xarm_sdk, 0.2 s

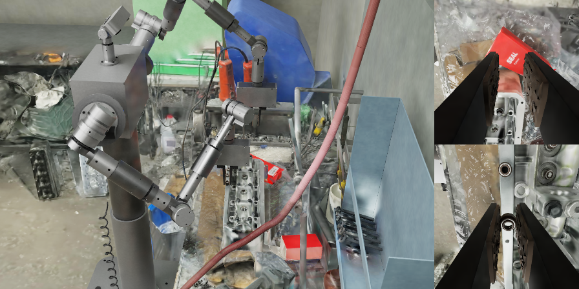R 378 -156 188, 0 -1 -100, 100 3 0, 12. L 459 145 248, 0 0 -100, 100 5 0, 19. Camera 487 -1560 1301, -9 82 -56, 99 10 0
right.set_servo_cartesian([377.5, -156.2, 187.7, -179.9, 0.5, 91.9])
right.set_gripper_position(126)
left.set_servo_cartesian([459.3, 144.7, 248.2, -179.9, 0.0, 92.8])
left.set_gripper_position(206)

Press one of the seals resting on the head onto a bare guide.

right.set_servo_cartesian([377.6, -155.4, 194.9, -179.9, -0.3, 92.3])
right.set_gripper_position(58)
left.set_servo_cartesian([459.2, 144.8, 248.1, -179.9, -0.1, 92.8])
left.set_gripper_position(202)
